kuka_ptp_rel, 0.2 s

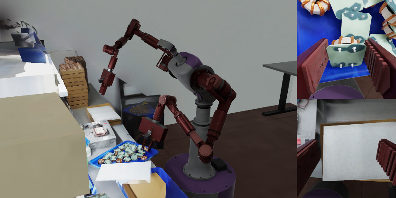R joints 74 64 -27 -90 102 65 57, 686 -239 230, 40 6 -91, 6 -100 -4, 57. L joints 9 64 -39 -124 -36 114 -95, 539 295 46, 33 0 -94, 49 -86 17, 36. Base. Head 0 55. Camera 1017 1664 873, -32 -88 -34, -94 34 0

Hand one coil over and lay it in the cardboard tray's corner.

R: PTP_REL {A1 -0.26, A2 -4.57, A3 0.12, A4 -5.94, A5 -3.46, A6 -8.24, A7 -2.25}
R: GRIP(49.0)
L: PTP_REL {A1 -2.17, A2 3.10, A3 -2.89, A4 -0.25, A5 -1.54, A6 5.29, A7 0.25}
L: GRIP(27.1)
SET_base({forward 0.0, left 0.0, turn_left 0.06})
